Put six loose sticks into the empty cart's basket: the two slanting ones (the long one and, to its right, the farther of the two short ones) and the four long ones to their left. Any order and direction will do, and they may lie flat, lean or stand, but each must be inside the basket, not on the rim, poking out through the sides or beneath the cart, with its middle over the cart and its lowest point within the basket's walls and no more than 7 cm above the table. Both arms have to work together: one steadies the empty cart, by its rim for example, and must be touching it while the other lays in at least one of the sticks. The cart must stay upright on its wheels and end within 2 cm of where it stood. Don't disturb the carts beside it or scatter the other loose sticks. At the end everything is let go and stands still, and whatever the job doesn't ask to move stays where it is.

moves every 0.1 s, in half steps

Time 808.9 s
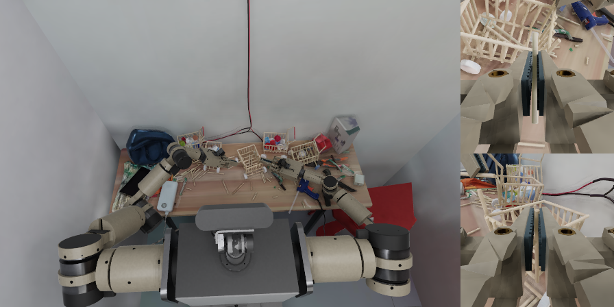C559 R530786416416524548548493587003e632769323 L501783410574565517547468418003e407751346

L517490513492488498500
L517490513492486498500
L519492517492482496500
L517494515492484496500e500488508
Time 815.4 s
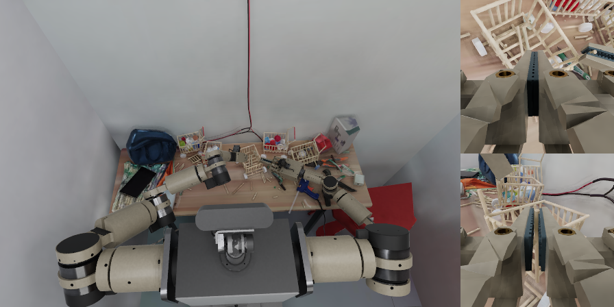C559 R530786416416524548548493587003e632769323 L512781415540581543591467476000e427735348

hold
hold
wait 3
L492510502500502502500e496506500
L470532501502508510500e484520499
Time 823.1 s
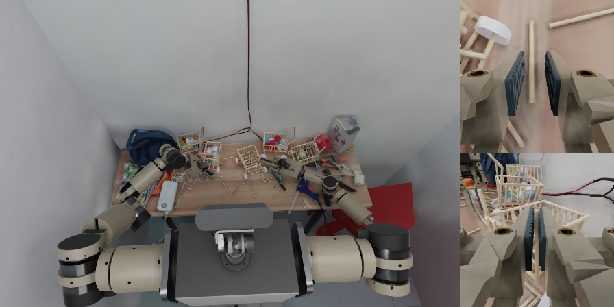C559 R530786416416524548548493587003e632769323 L471812408552585506513500401017e395749349

hold
hold
hold
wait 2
L504506500500498502500
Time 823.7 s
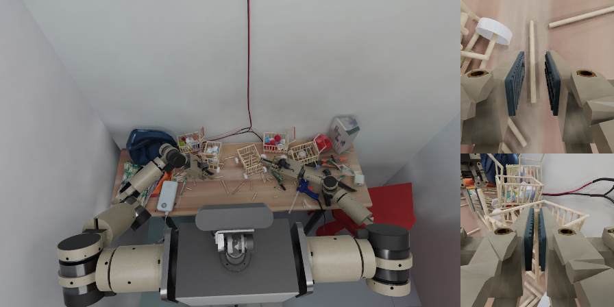C559 R530786416416524548548493587003e632769323 L471812408552585507512500401017e395748349

L510512500498496504500
L510516500
L508518502500498502500
L504514500
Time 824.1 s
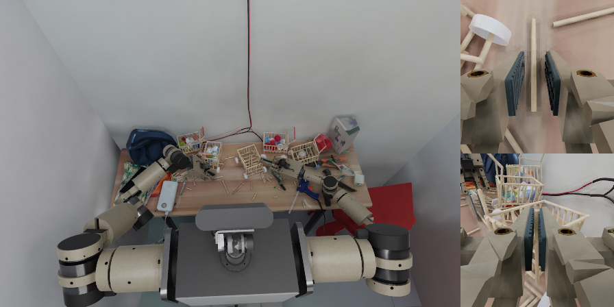C559 R530786416416524548548493587003e632769323 L473815408550586507514500401017e398748349

L500508498
L500506500
L500504500
L500502500500500500495
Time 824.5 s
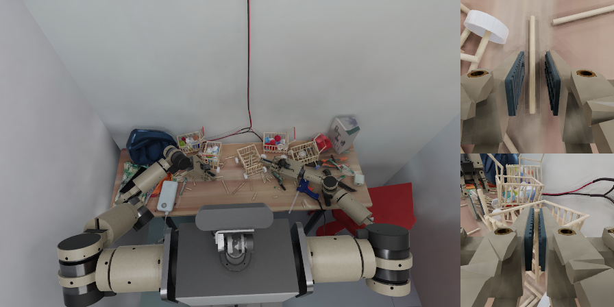C559 R530786416416524548548493587003e632769323 L473816408550586507514500401016e398748349

L500500500500500500495
L500500498500500500494
L500500500500500500495
L500502500500500500495
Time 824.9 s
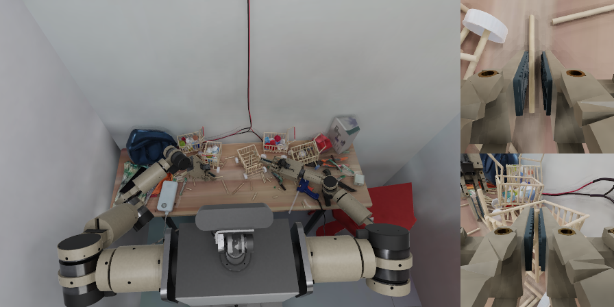C559 R530786416416524548548493587003e632769323 L473816408550586507514500401008e398748349

L500500500500500500495
L500500500500500500495
hold
hold
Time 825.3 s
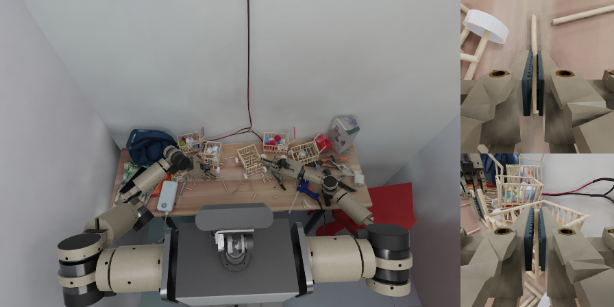C559 R530786416416524548548493587003e632769323 L473816408550586507514500401003e399748349

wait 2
L494500494499504512507
L488500489497508520500
L492498494497506514500
L494498496499506514500
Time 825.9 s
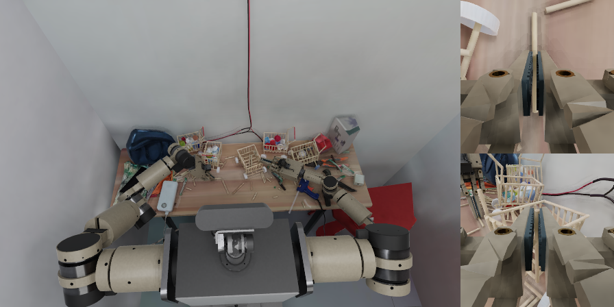C559 R530786416416524548548493587003e632769323 L471816407542591504511499401003e401745351

L492500494499506516500
L494500494499506514500
L494500494499506514500
L494500494499506514500
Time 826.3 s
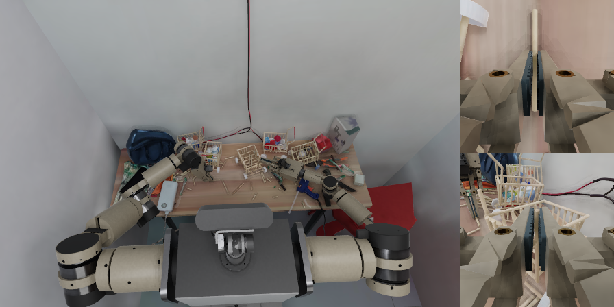C559 R530786416416524548548493587003e632769323 L470816405530595501505500400003e407740353

L494500494499504512500
L494500494499504512500
L498500498500502506500
L500498500500500502514
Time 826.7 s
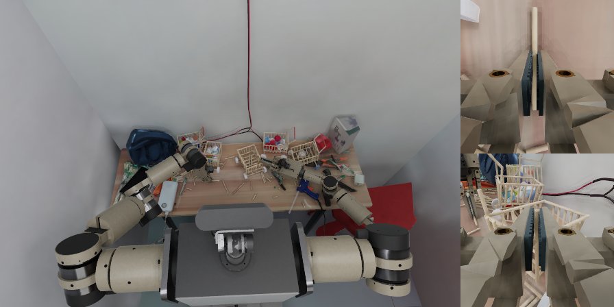C559 R530786416416524548548493587003e632769323 L469816404524597500503500400005e410737353

L500500500500500500506
hold
hold
hold
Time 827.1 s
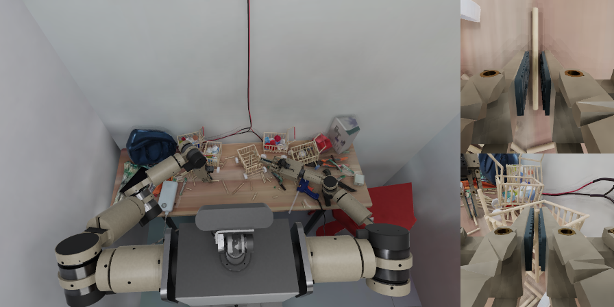C559 R530786416416524548548493587003e632769323 L469816404524597501503500400009e410737353

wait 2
L502500500
L504500500
L506500500
L506498500
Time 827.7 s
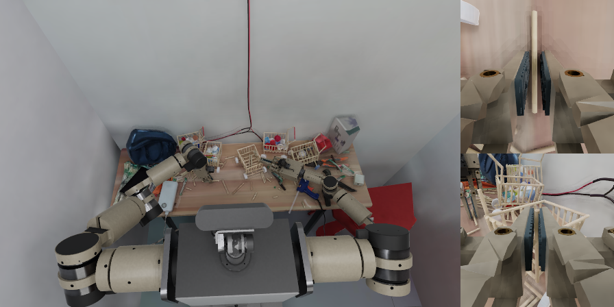C559 R530786416416524548548493587003e632769323 L470817404524597500503500400009e411737353

L506498500
L504500500
L504500500
L504500500e512502497
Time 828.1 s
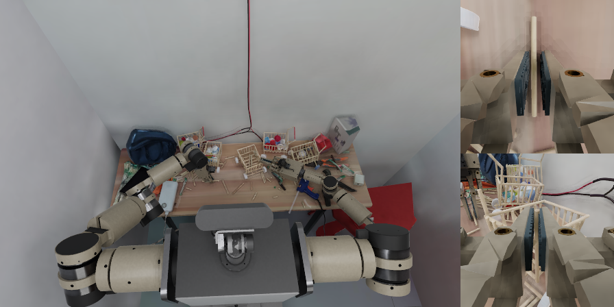C559 R530786416416524548548493587003e632769323 L470816404524597501503500400009e412737353

L506500500
L508502498
L504502500
L504500502
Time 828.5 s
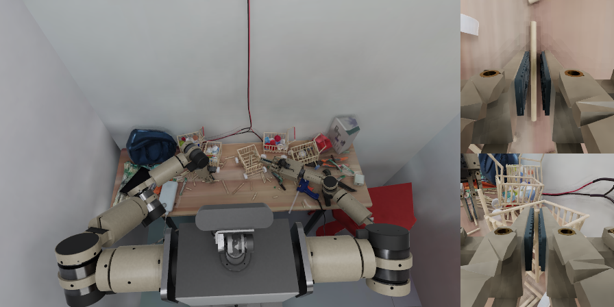C559 R530786416416524548548493587003e632769323 L471817404524597500503500400009e413737353

L504500502
hold
hold
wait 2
L502500500500500500495
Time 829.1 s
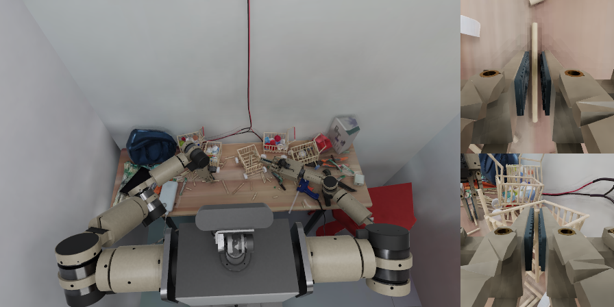C559 R530786416416524548548493587003e632769323 L472817404524597500503500400009e414736353

L502500500500500500495
L500500500500500500495
hold
hold
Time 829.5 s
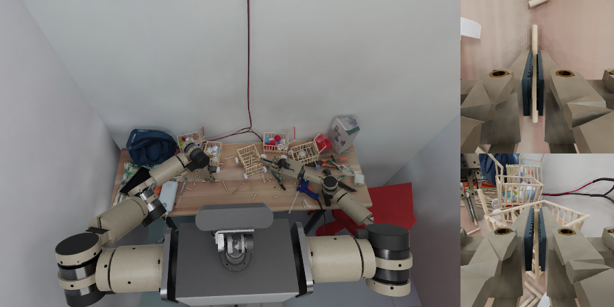C559 R530786416416524548548493587003e632769323 L472816404524597500503500400003e413737352

hold
L500498500501500484507
L498494500501500468500
L492498500502500466500
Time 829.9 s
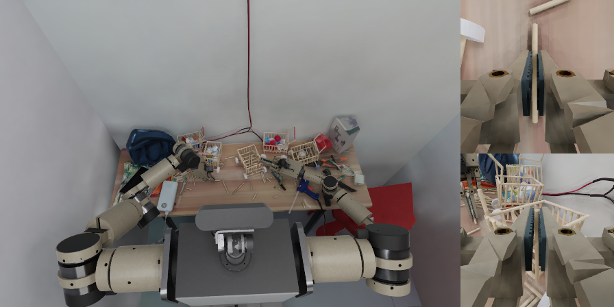C559 R530786416416524548548493587003e632769323 L472815404539592501503500400003e404744351

L492500500502500464500
L494500500500498464500
L494500500500498466500
L494500500502500464500
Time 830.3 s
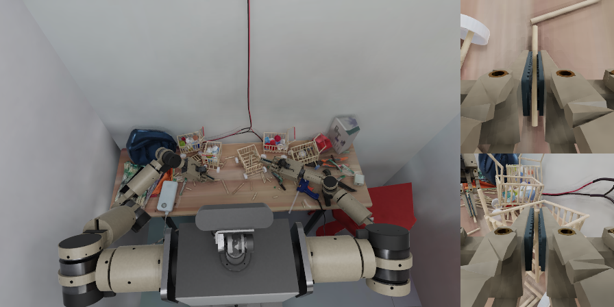C559 R530786416416524548548493587003e632769323 L471815404560580502503500400003e394752346

L494500500502500464500
L494494500499500480500
L496488500
L500472496
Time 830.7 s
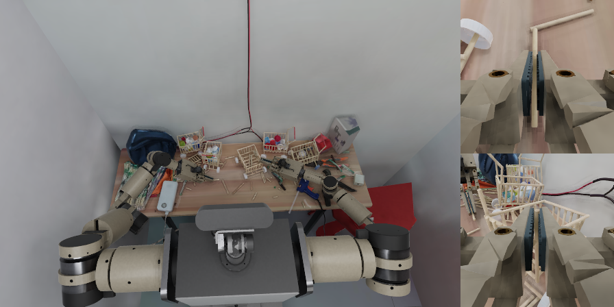C559 R530786416416524548548493587003e632769323 L471813404572570502503500400003e389755343

L501460488
L500476492
L500494500
hold
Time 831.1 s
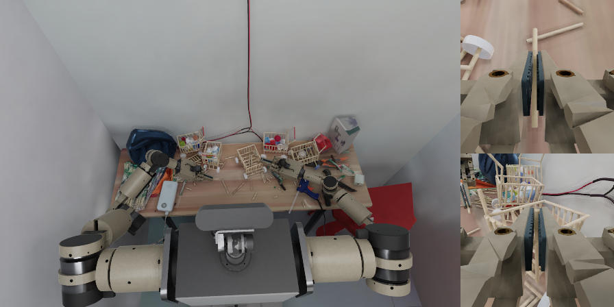C559 R530786416416524548548493587003e632769323 L471808402572570502503500400003e388756342

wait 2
L514490499496492500500
L530480497492486498500
L536478498492486496500
L536476500492486496500
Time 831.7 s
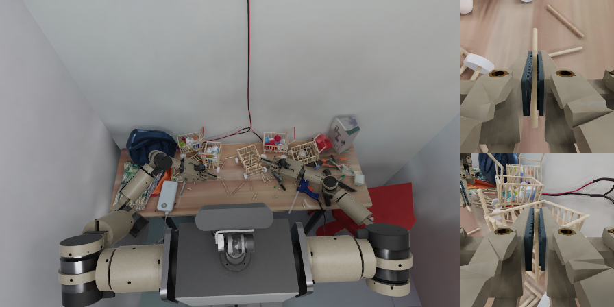C559 R530786416416524548548493587003e632769323 L477804402573568505512494401003e390757342

L534474500492488496500
L534474500492488496500
L534474502490486496500
L534474502490486496500
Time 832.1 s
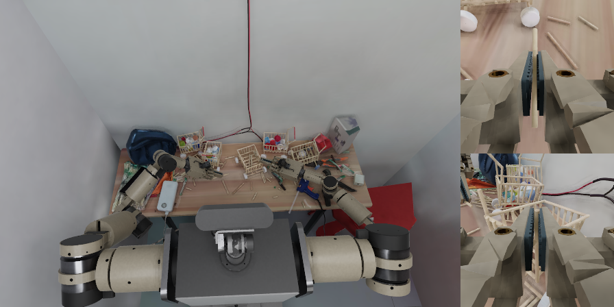C559 R530786416416524548548493587003e632769323 L483799403574567508521488403003e394758341

L534472504492488496500
L534472506492488496500
L532472507490486496500
L532472507490486496500
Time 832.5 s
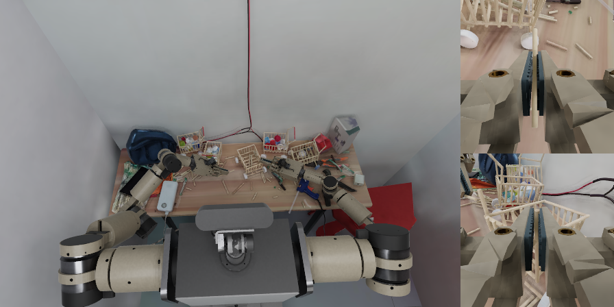C559 R530786416416524548548493587003e632769323 L491793404575565511532479407003e399757342

L532472509492486494500
L532470509492484494500
L530472511490484494500
L529472513488484493500
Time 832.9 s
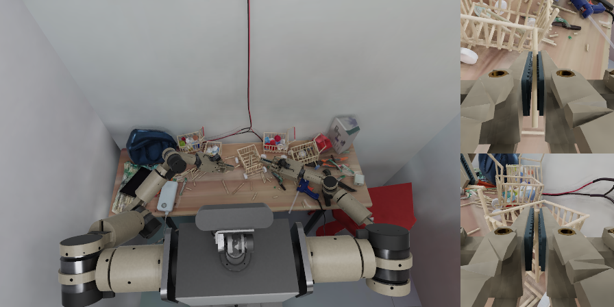C559 R530786416416524548548493587003e632769323 L497787406577562516541471414003e404757342

L529474517488482493500
L531474519488482493500e510486510
L525480517490484494500e501486512
L517486517492486494500
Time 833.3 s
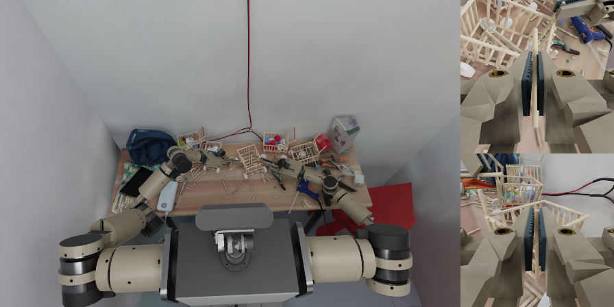C559 R530786416416524548548493587003e632769323 L503782410577560521550462423003e407754343

L515490513492488496500
L517492515492486496500
L519492519490482494500e504492506
L515494515490484494500e496492508
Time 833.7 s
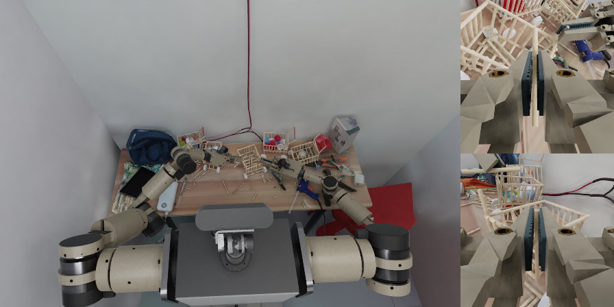C559 R530786416416524548548493587003e632769323 L507780414577558526557454432003e410753343

L511498519490484496500
L515500523488480495500
L515500517490482496500
L513506515490482496500e502496504
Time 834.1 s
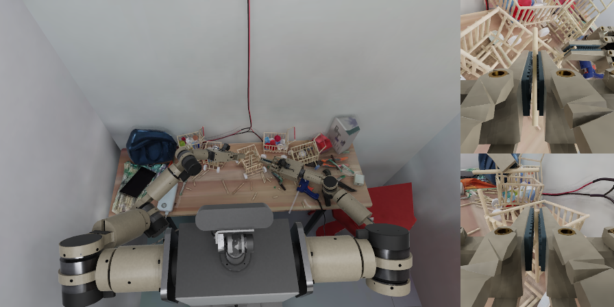C559 R530786416416524548548493587003e632769323 L510780418575558532564447445003e413753343

L513510519486478495500e502492506
L507510514490484498500
L511510513490484498500
L511516517486476495500
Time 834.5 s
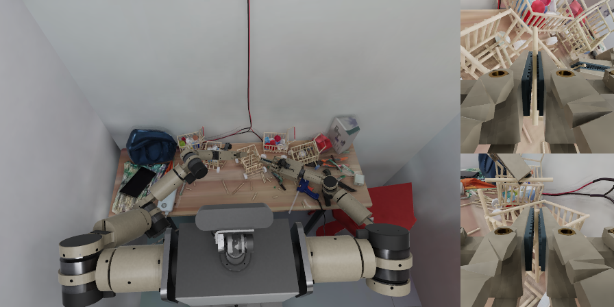C559 R530786416416524548548493587003e632769323 L512782422571559538570441460003e415751343

L510510508490484496500e498492508
L510512506490486498500e493486514
L505520516486478499500
L508514508490484498500
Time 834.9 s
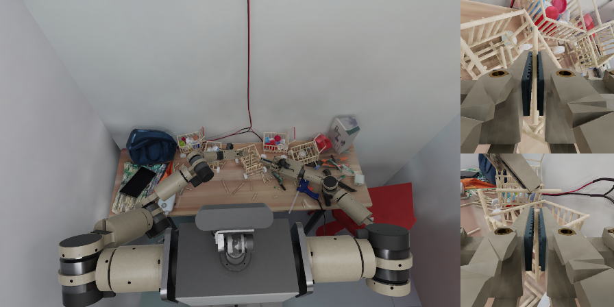C559 R530786416416524548548493587003e632769323 L513786424567561542573437475003e417750344

L508514506490484498500
L510522510484478497500e516482507
L508514504488486499500e503480514
L504514506490486500500
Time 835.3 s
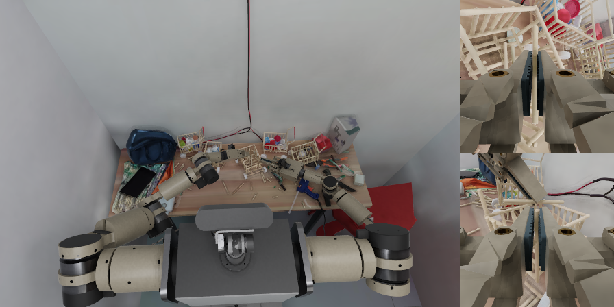C559 R530786416416524548548493587003e632769323 L515789426562564545575434491003e421748344

L510522508484478497500
L508516504488484499500
L508514504490484500500e512480509
L508522506484478497500e518472509
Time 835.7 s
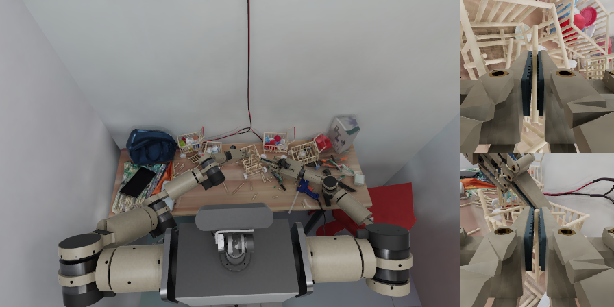C559 R530786416416524548548493587003e632769323 L516794427556568547574433509003e425744344

L504514504490488500500
L506510500496496500500
L506516502496494500500
L504510502498496500514
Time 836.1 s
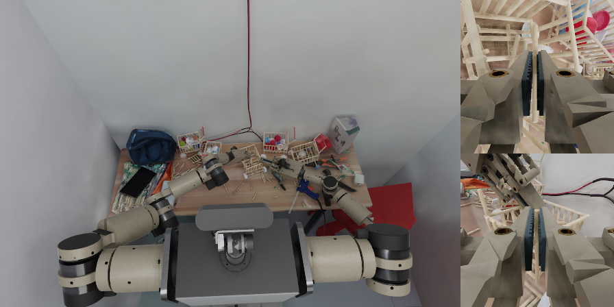C559 R530786416416524548548493587003e632769323 L517797427554570547573433516005e428741345

L502502500500500500507
hold
hold
hold
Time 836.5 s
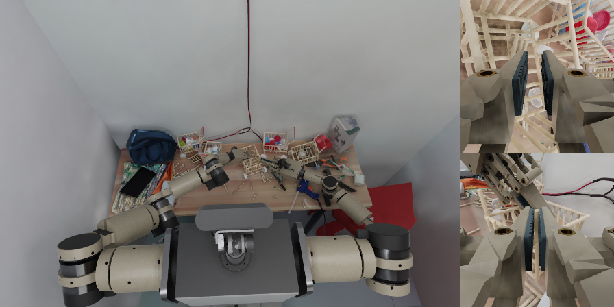C559 R530786416416524548548493587003e632769323 L518797427554570547573433516011e428741345

hold
hold
L486484501502504502500
L474468503504508506500
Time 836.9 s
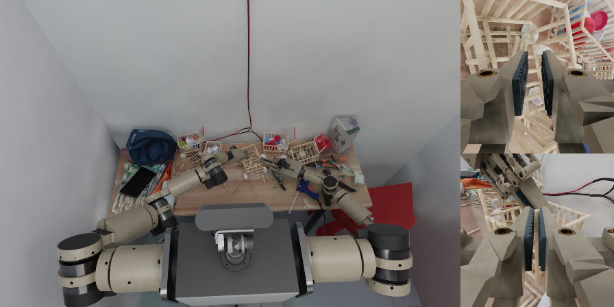C559 R530786416416524548548493587003e632769323 L516794427554570546574434514011e426741346

L460456502505516512507
L452450498507522516507
L448452496509524518505
L448454492511524519500
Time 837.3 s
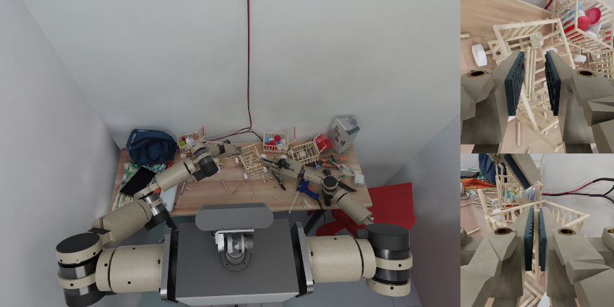C559 R530786416416524548548493587003e632769323 L506784426552575541583444497017e418738351

L450456488511524521500
L451460486509526520500
L472476493506514510500
L492494502
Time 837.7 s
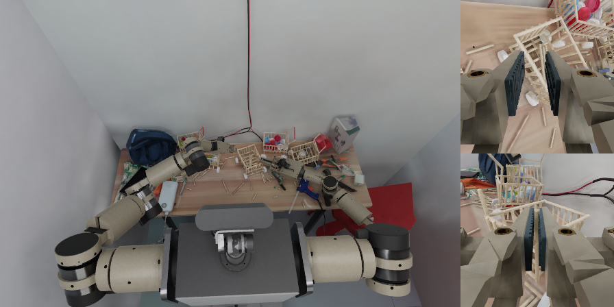C559 R530786416416524548548493587003e632769323 L498778424549578539587453483017e411735354

hold
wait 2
L502512492502504504500e504504498
L505546472505516516500e515518489
L510582446509530528500e527536477
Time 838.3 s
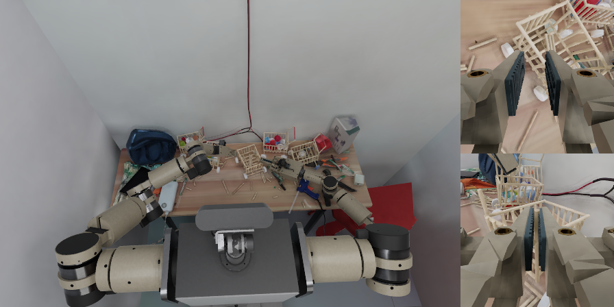C559 R530786416416524548548493587003e632769323 L498783422547580538588459477017e412737353

L517602425512540535500e533548467
L520606413514546537500e536554460
L522596411514548537500e538552456
L522578417513546531500e536544456
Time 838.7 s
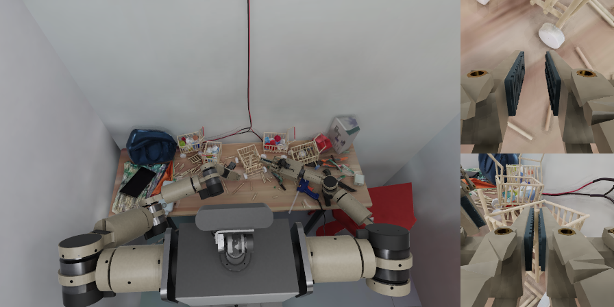C559 R530786416416524548548493587003e632769323 L502806402534588533580491441017e421748344

L519554433511538523500e528534463
L512530458507522514500e517520477
L505512482502508506500e508506492
L502502496
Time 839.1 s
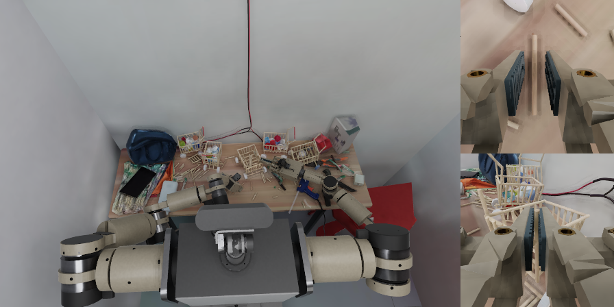C559 R530786416416524548548493587003e632769323 L505812395531590532572500430017e424752340

hold
hold
hold
L502508502
L504514506
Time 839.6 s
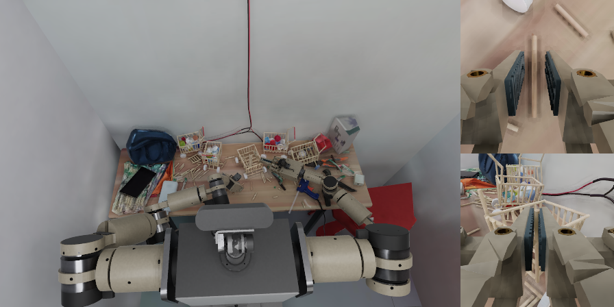C559 R530786416416524548548493587003e632769323 L505813395531590532572500430017e425752339

L502516504
L500516502e519516475
L500514502498500500495e523518471
L504512496498498500495
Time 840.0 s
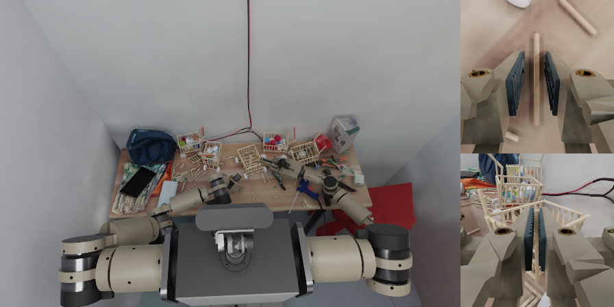C559 R530786416416524548548493587003e632769323 L505816396530590531572500430015e427754336

L502504498500500500495
L500502498
L500502500500500500495
L500502500500500500495
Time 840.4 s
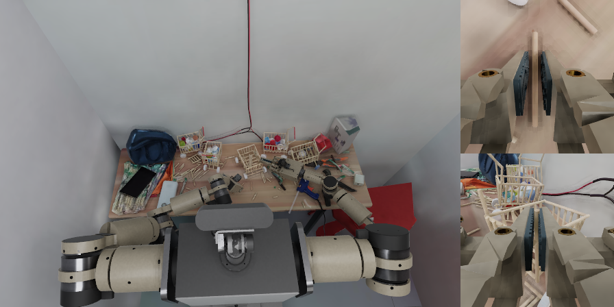C559 R530786416416524548548493587003e632769323 L505816396531590531571500430008e428754336

L500500500500500500495
L500500500500500500495
hold
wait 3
L498500494498512502507
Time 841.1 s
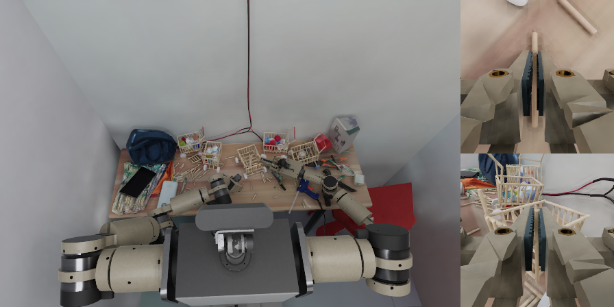C559 R530786416416524548548493587003e632769323 L505816396531590531571500430003e428754336

L495498488496526506500
L493498488496530506500
L493500488496530506500e502488508
L493500488496530508500e506486508
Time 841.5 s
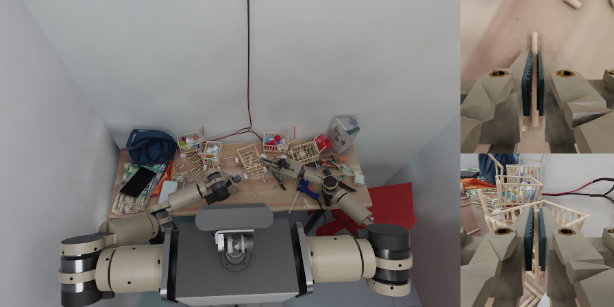C559 R530786416416524548548493587003e632769323 L504816392532592520552500415003e427751338

L497500486496530506500
L496498492498518504500
L496498494498516504500
L496500490498522506500
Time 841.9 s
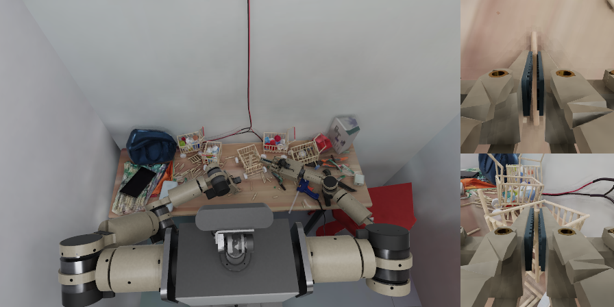C559 R530786416416524548548493587003e632769323 L503816390532594512537500407003e427748341

L496500494500516504500
L496498494500516504500
L496500492498518504500
L496500492498518504500
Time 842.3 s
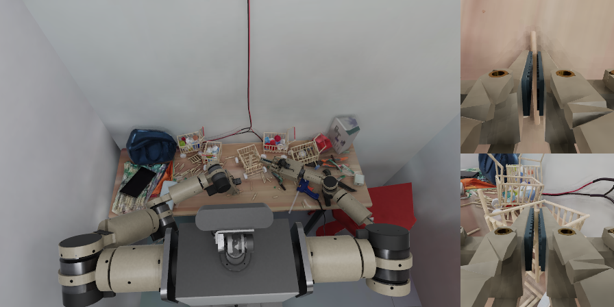C559 R530786416416524548548493587003e632769323 L502816388530595507524500403003e428745342

L496498494500512504500
L498498496500510504500
L498500494500514502500
L498500494500512502500
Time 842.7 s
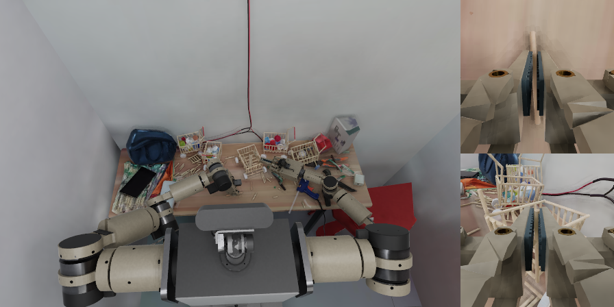C559 R530786416416524548548493587003e632769323 L502816387528596504515500401003e429743343

L498500496500510504500
L498498496500510502500
L496498498500508502500
L498500498500508502500
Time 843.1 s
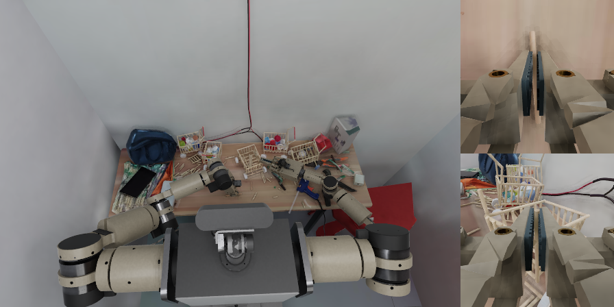C559 R530786416416524548548493587003e632769323 L501816386527596502508500400003e429740345

L498500496500508502500
L498500496500508502500
L498500496500508502500
L498500498502508502500
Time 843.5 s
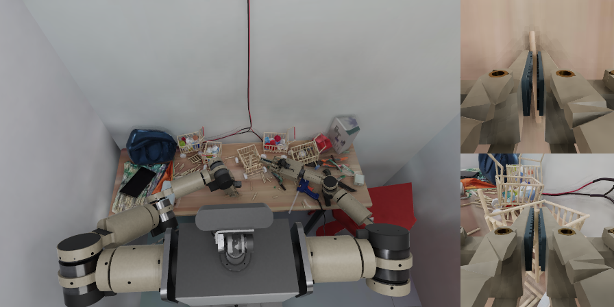C559 R530786416416524548548493587003e632769323 L501817385526597500502500400003e430738346

L498500498502510502500
L498500496500510502500
hold
L498500500500502502514
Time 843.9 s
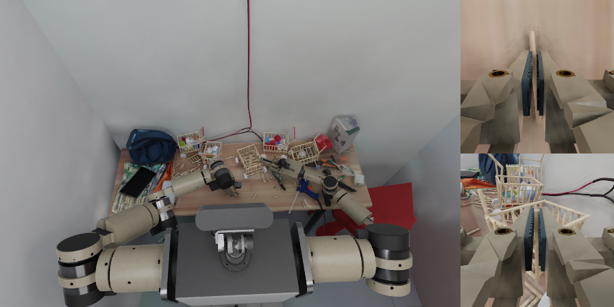C559 R530786416416524548548493587003e632769323 L501817384525597499497500400003e430737346

L500502500500500502506
hold
hold
hold
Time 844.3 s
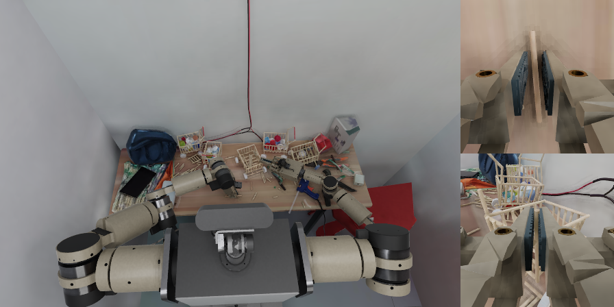C559 R530786416416524548548493587003e632769323 L501817384524597499497500400011e430735347

hold
L500500500500500500495
L500500500500500500507
L498500500500500500507
L498498500500500500495
